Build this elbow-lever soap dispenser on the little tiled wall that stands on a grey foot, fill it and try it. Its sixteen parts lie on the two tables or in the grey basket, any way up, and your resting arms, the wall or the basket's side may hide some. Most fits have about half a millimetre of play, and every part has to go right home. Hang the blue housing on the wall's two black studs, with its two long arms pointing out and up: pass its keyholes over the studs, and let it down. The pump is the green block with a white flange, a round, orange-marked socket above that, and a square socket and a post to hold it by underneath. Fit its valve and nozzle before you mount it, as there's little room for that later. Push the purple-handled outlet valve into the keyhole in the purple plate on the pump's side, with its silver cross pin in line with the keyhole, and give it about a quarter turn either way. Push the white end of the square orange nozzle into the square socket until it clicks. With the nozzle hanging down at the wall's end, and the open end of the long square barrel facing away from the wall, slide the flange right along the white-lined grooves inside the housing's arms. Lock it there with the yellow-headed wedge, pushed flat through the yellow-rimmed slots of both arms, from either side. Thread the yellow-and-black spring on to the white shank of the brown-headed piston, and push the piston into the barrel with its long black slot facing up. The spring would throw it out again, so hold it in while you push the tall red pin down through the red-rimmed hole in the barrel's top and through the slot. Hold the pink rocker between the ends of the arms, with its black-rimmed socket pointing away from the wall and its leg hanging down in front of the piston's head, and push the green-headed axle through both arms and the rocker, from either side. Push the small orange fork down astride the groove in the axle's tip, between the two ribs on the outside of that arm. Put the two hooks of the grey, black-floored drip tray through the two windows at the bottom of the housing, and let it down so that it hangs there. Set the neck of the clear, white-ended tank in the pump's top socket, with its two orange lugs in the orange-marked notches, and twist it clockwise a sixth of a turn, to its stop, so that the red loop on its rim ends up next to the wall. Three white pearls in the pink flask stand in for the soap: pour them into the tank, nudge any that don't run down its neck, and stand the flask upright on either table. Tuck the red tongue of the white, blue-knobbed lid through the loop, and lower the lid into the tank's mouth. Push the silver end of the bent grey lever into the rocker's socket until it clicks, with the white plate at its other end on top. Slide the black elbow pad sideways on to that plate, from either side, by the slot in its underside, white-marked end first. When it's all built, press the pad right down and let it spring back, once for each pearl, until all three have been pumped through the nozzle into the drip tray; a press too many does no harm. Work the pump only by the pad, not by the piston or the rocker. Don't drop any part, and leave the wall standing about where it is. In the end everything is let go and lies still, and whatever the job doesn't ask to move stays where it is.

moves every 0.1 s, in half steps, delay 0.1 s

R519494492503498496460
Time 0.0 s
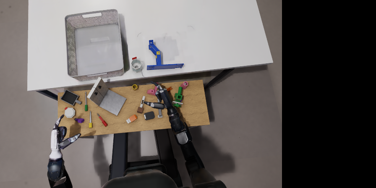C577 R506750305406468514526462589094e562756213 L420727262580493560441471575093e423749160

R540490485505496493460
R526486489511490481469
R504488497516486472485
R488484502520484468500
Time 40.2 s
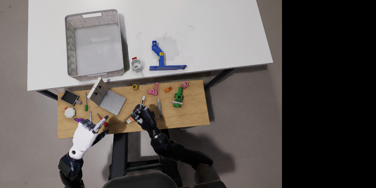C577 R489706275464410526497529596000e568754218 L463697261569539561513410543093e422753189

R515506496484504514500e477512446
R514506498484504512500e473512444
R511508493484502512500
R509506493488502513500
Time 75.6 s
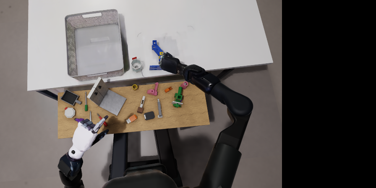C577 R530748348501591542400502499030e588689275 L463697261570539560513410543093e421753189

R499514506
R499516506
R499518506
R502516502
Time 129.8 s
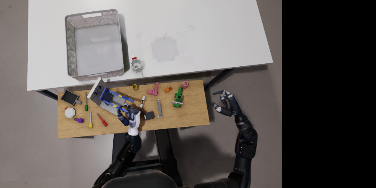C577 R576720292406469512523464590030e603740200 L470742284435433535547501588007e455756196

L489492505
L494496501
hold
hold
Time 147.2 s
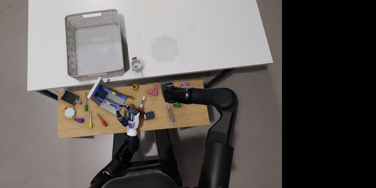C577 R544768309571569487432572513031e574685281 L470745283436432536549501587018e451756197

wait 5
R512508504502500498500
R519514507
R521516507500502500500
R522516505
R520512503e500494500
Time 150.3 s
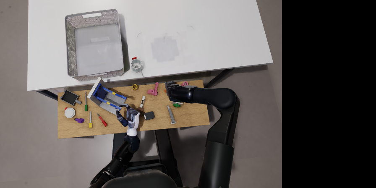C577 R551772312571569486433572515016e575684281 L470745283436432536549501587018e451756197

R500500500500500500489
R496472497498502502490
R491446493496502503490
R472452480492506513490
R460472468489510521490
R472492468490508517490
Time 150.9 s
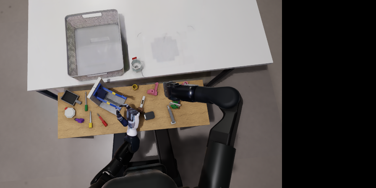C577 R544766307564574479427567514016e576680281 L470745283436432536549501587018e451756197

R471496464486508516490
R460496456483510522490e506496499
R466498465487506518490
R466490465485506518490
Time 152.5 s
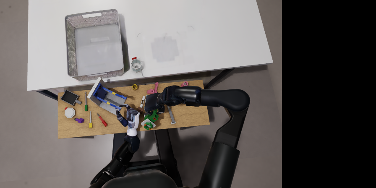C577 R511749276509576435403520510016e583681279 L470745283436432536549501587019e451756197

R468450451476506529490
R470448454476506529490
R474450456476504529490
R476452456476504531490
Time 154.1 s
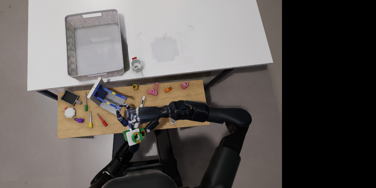C577 R490718255451508413421455541016e595708264 L470745283436432536549501587019e451756197

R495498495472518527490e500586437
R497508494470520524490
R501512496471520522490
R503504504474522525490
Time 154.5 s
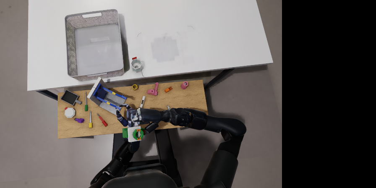C577 R489716255440485421436450558016e595722255 L470745283436432536549501587019e451756197

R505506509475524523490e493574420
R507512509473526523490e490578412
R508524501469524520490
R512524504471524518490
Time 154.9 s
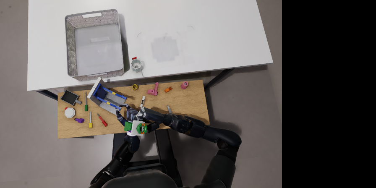C577 R490717259431461439457454577016e594734241 L470745283436432536549501587019e451756197

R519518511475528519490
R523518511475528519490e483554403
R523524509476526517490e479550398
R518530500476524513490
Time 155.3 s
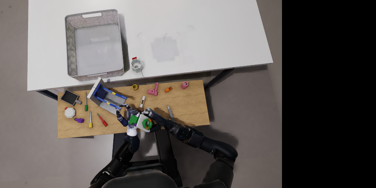C577 R494718263427447456476459588016e592742229 L470745283436432536549501587019e451756197

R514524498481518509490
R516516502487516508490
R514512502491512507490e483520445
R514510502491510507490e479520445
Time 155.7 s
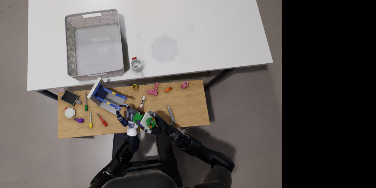C577 R497722265426439473491468594017e589747216 L470745283436432536549501587019e451756197

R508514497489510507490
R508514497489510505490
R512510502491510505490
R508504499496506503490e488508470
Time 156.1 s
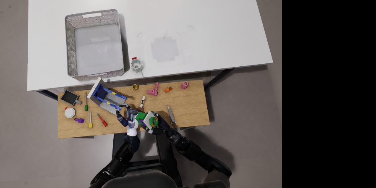C577 R499724265426435481498475597017e587749209 L470745283436432536549501587019e451756197

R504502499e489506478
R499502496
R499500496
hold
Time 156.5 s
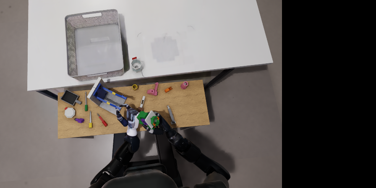C577 R499724266427434483500475597017e586750207 L470745283436432536549501587019e451756197

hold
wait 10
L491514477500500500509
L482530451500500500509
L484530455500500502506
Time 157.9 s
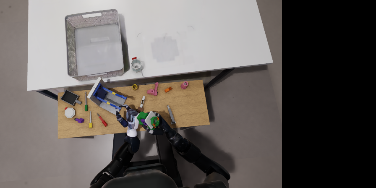C577 R499724265427434483499475597017e586750207 L469747280436432535549499587024e451757195

L481526449501500506500
L478518439507502511500
L481516447505502509500
L485492460509502519500
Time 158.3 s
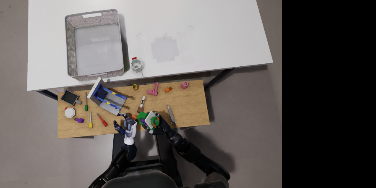C577 R499724265427434483499475597017e586750207 L466751271439428534549500587024e447757189

L491464462518504529500
L489456464520502533500
L492458467519502535500
L498462469517502537500
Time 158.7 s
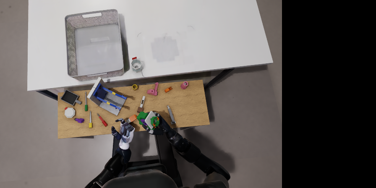C577 R499724265427434483499475597017e586750207 L466743263457413524551499586024e438757185

L500466470515500538500e463494475
L500472472513500538500e467492473
L498478471513498536500
L500482474513498538500
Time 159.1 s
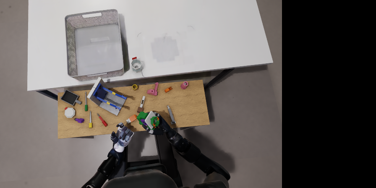C577 R499724265427434483499475597017e586750207 L468737256482403514552503586024e431755181

L501484476511498538500
L503488476511496538500
L503492478511496536500
L500496486507498523500
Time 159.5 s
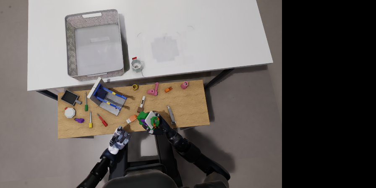C577 R499724265427434483499475597017e586750207 L469735252505400506549508587024e424753179

L499498490505498523500e487494480
L504500488504496527500e489494476
L497502490503494523500
L498504488505496525500
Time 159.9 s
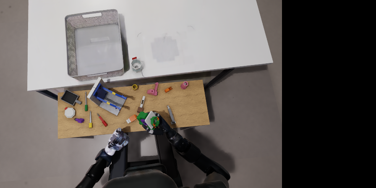C577 R499724265427434483499475597017e586750207 L471734249523403502546512588024e420752176

L500504488508496529500
L497504490506496527500
L495502495502496514500e496496483
L494500499e508500485
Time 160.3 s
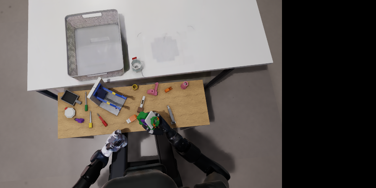C577 R499724265427434483499475597017e586750207 L471735247539408498542516590024e416750174

hold
hold
hold
hold
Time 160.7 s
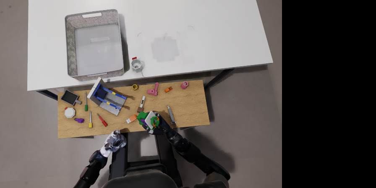C577 R499724265427434483499475597017e586750207 L470735247539408499541516590024e416750173

L503506496504498517500
L504510488508496531500
L498512488507492537500
L493516489507492539500e479484475
L493518489507492539500e483486474
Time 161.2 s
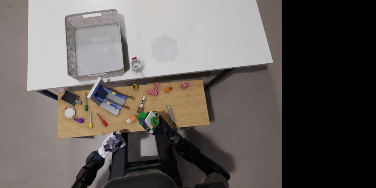C577 R499724265427434483499475597017e586750207 L472738245561421495534520592024e413748171

L491522493507492537500
L491524493507492537500
L488524496505492537500
L486524496507492537500
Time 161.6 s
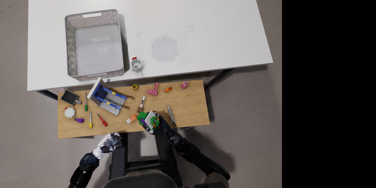C577 R499724265427434483499475597017e586750207 L471743244580440496522524594024e409745167

L486528496507492539500e485486480
L482528498505492539500e489486478
L480528499505492537500
L478530501505492537500
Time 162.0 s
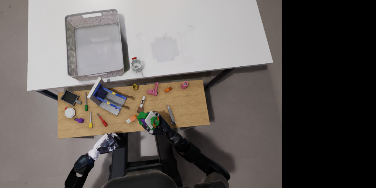C577 R499724265427434483499475597017e586750207 L469749244593464499510524597024e406742164

L476532501505490537500
L474532500505492537500
L473532502503492539500
L469532504505492539500
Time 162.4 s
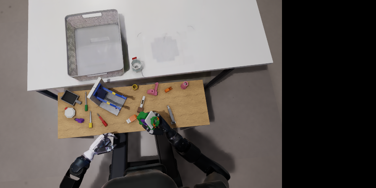C577 R499724265427434483499475597017e586750207 L464756245600491504498521598024e402739162

L467528504507492537500
L465530505505492537500
L465530505505492537500
L461528507505490539500
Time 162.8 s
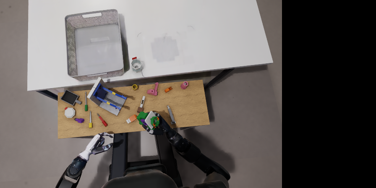C577 R499724265427434483499475597017e586750207 L458762246598518510487514598024e399736160

L461526507505490539500
L459524507505492537500
L458522509505492537500
L456522510505492537500
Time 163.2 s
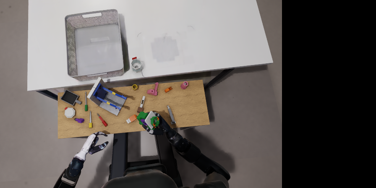C577 R499724265427434483499475597017e586750207 L449768248588543518477505597024e397733159

L456520510505494537500
L456518510505494537500
L458516511507492537500
L460516511507494537500
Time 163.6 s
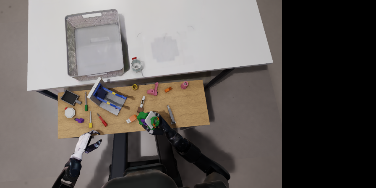C577 R499724265427434483499475597017e586750207 L441771250574562525472495596024e395732159

L462514511505494537500
L462512513505496539500e545532482
L468512514505496535500
L472514514506492531500
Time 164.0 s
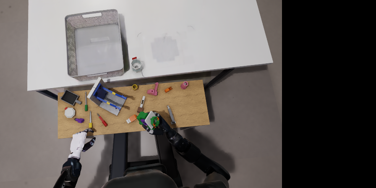C577 R499724265427434483499475597017e586750207 L431774254549581532472480594024e400736158

L474516513504494533500e560538490
L478514515504494533500e555534497
L484512516504496533500
L486508516504500533500
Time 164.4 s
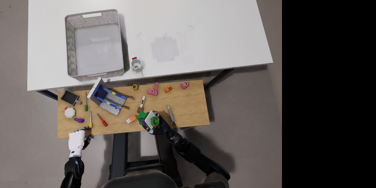C577 R499724265427434483499475597017e586750207 L425776257524590537476468592024e410742157

L483504518503500535500
L487500520505500535500e537522511
L493500519505502535500e541524510
L495496520506502533500
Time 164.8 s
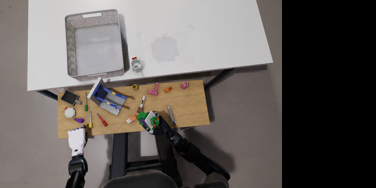C577 R499724265427434483499475597017e586750207 L421775260498591541486459590024e415745159

L493494521503502535500
L495490522505504535500
L501488522505504535500e543520512
L501488522505504535500e555524509
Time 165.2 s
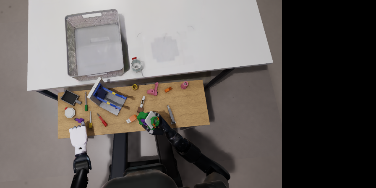C577 R499724265427434483499475597017e586750207 L419772264473585546501452588024e419748161

L505492521504504531500
L500504516502502516500
L498508514e531512508
L496512512e540512505
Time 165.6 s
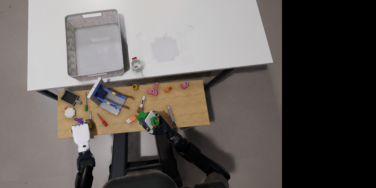C577 R499724265427434483499475597017e586750207 L419771267463579548509451587025e426751163

L493512507
L493514507
L495512507e525508507
L499506506e525508505
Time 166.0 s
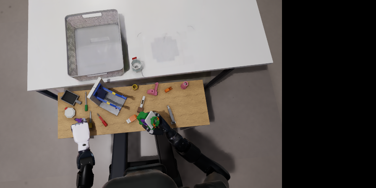C577 R499724265427434483499475597017e586750207 L417774268463579548509451587025e430752164

hold
hold
hold
hold
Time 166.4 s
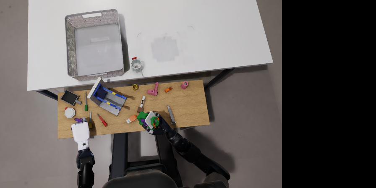C577 R499724265427434483499475597017e586750207 L417774269463579548508451587025e432753164

hold
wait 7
L495510505
L490516511
L488518513
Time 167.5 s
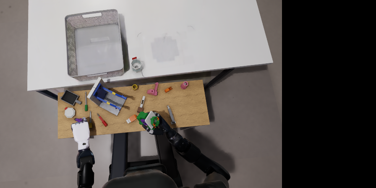C577 R499724265427434483499475597017e586750207 L417776270463579548509452587025e432753165

L488512511
L491508507500500500500e517506508
L491508507e519506509
L493512507
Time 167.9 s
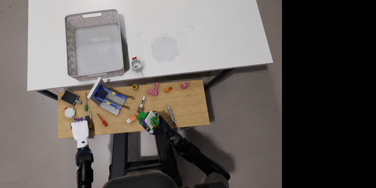C577 R499724265427434483499475597017e586750207 L415777271463579548510452587025e433754167

L493512507
L493510507
L497504504
hold
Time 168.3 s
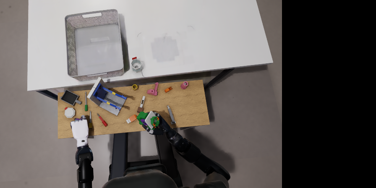C577 R499724265427434483499475597017e586750207 L414780273463579548510452587025e434754168

hold
hold
L498500500500500500472
L498500500500502500472
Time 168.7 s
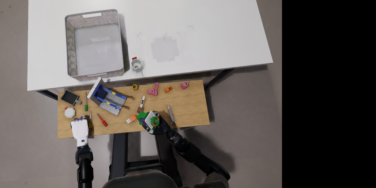C577 R499724265427434483499475597017e586750207 L414780273463579548510452587013e434754168

L498500500500500500492
L500500500500500500492
L500500500500500500492
L500476500
L500452502500502498492
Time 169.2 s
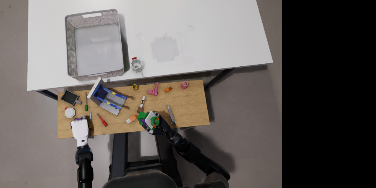C577 R499724265427434483499475597017e586750207 L414779273463580548509452587013e433754168

L528442502509514493492
L552446501514522488492
L567460495514524484491
L570468491514524484491
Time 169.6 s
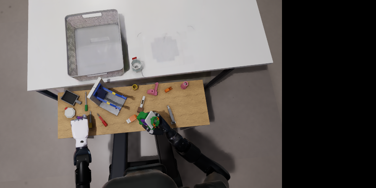C577 R499724265427434483499475597017e586750207 L423767274476578558515443581013e432753166

L552482489510518489491
L550482487510518487491
L559476484513520482491
L551480485510516487491
